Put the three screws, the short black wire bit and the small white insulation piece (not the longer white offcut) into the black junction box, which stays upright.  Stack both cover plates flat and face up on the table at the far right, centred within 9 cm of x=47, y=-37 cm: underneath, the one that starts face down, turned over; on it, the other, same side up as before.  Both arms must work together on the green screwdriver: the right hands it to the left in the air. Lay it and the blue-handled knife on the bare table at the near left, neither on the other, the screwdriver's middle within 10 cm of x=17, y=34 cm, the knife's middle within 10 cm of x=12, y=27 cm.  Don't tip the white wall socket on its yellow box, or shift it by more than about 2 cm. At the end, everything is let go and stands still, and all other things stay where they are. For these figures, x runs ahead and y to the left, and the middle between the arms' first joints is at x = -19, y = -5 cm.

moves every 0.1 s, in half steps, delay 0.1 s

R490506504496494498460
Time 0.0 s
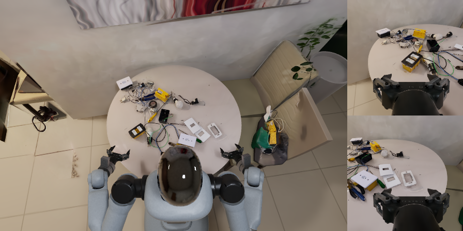C562 R585806360478558579597502526103e582765216 L413805358521558579597500475102e416756211

R477510508492488494460
R453520517485474490460e609488541
R433526524478462485460e671462573
R424532527474454483468
R421536527472452482481
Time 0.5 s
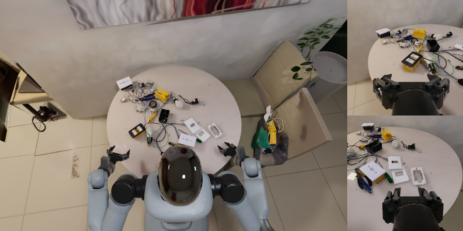C562 R572810365466570563588500548038e608756233 L413805358521558579597500475102e416756211

R420550511472450479493e694344721
R421548503477450481500e623356732
R420544481490450493500
R426544465501448501500
R424546445504452510500e492546515
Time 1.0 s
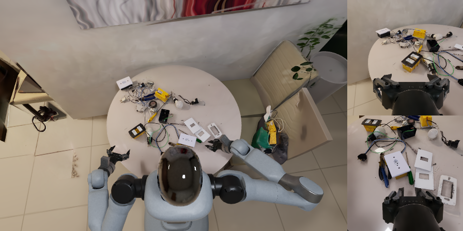C562 R551822362451581533557501582032e641730273 L413805358521558579597500475102e416756211

R418536450509456516500
R439528458505468512500
R460520474503482509500
R482508492501492504500
R494504497
